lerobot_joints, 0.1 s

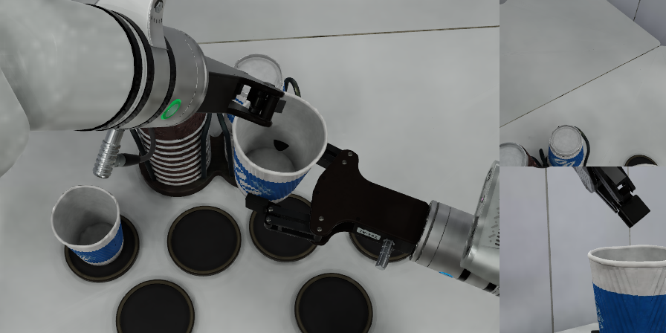R joints 7 117 -99 -73 -61 -55 72, 384 11 246, 47 88 0, 88 -47 0, 59. L joints -65 -93 88 111 123 106 -215, 402 33 361, 47 -39 -79, -58 -82 5, 17. Camera 110 57 782, 47 -4 -88, -8 -100 0
{"right_j1.pos": 6.7, "right_j2.pos": 117.3, "right_j3.pos": -99.0, "right_j4.pos": -72.6, "right_j5.pos": -61.1, "right_j6.pos": -55.0, "right_j7.pos": 72.5, "right_grip.pos": 92, "left_j1.pos": -65.3, "left_j2.pos": -92.8, "left_j3.pos": 87.7, "left_j4.pos": 110.7, "left_j5.pos": 122.8, "left_j6.pos": 106.3, "left_j7.pos": -215.1, "left_grip.pos": 27}

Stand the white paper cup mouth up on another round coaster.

{"right_j1.pos": 6.7, "right_j2.pos": 117.3, "right_j3.pos": -98.9, "right_j4.pos": -72.7, "right_j5.pos": -61.2, "right_j6.pos": -55.0, "right_j7.pos": 72.4, "right_grip.pos": 86, "left_j1.pos": -64.7, "left_j2.pos": -92.9, "left_j3.pos": 88.3, "left_j4.pos": 110.9, "left_j5.pos": 123.1, "left_j6.pos": 105.7, "left_j7.pos": -215.0, "left_grip.pos": 25}
